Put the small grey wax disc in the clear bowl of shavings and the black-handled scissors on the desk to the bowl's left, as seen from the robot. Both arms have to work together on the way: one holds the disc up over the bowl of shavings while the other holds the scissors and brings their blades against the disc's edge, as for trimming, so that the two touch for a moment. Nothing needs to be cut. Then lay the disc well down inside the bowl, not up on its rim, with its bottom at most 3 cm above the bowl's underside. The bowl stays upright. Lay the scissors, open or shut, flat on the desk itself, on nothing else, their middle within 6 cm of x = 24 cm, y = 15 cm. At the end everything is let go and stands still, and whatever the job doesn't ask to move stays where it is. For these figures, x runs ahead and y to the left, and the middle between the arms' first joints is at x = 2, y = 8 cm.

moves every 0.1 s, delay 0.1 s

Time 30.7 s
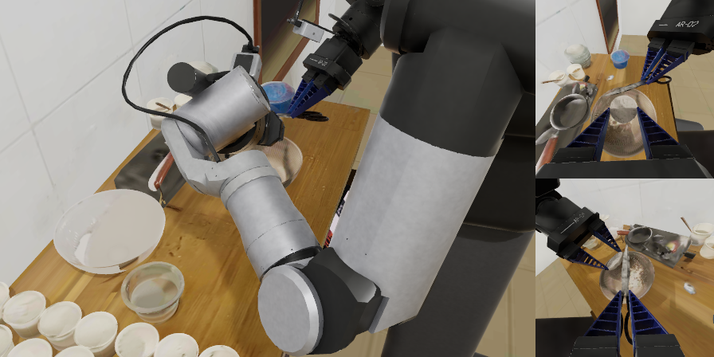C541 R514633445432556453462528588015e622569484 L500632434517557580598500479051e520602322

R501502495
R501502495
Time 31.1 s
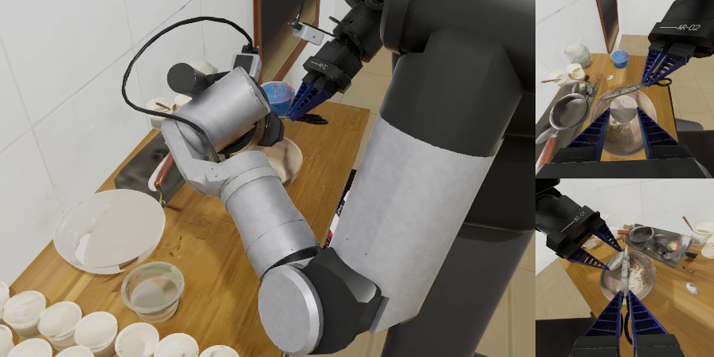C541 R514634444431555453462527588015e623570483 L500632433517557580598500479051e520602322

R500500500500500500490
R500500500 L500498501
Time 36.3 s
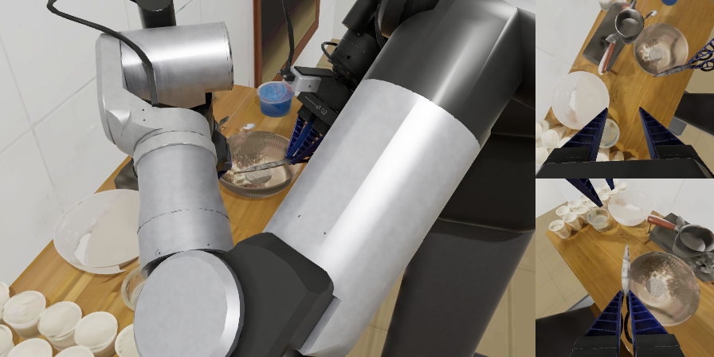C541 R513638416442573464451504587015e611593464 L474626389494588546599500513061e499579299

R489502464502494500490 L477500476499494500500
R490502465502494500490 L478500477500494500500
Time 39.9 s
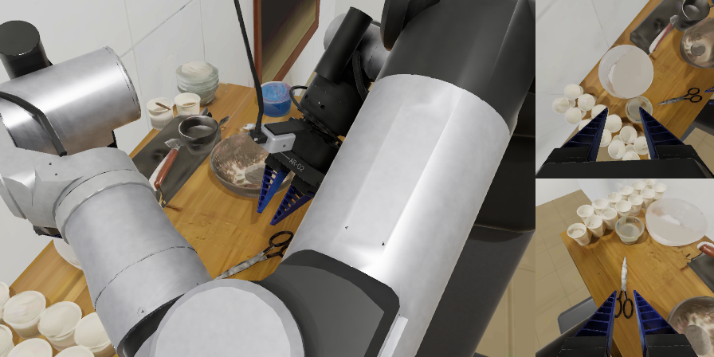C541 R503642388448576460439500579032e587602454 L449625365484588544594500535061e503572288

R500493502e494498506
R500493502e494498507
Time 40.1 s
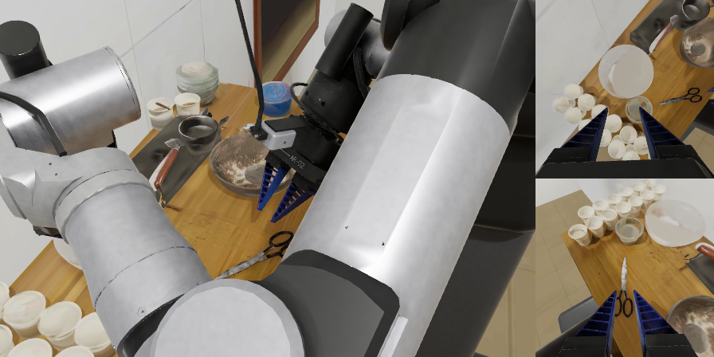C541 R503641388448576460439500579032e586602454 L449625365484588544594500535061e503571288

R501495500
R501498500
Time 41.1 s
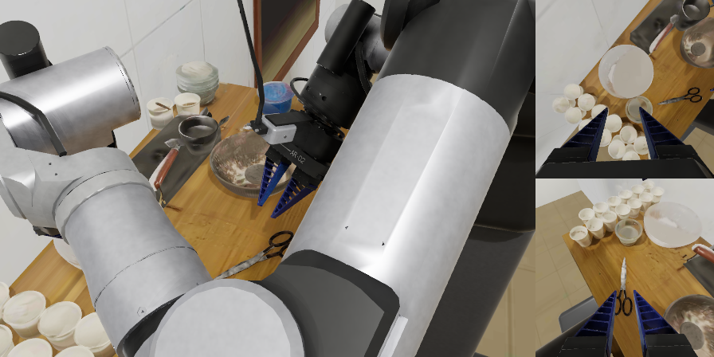C541 R503640389448576460439500579032e585602456 L449625365484588544594500535061e503571288

hold
hold
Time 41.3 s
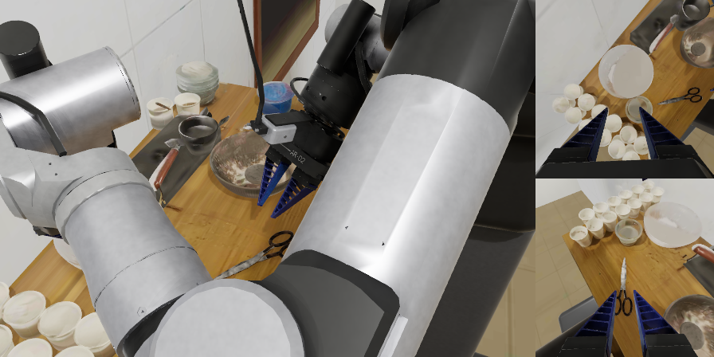C541 R503640389448576460439500579032e585602456 L449625365484588544594500535061e503571288

hold
hold
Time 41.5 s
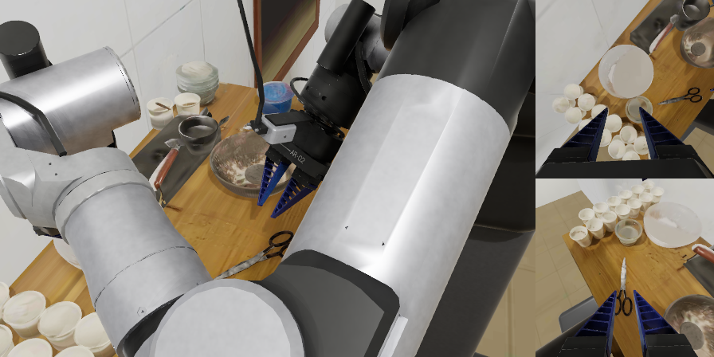C541 R503640389448576460439500579032e585602456 L449625365484588544594500535061e503571288

done
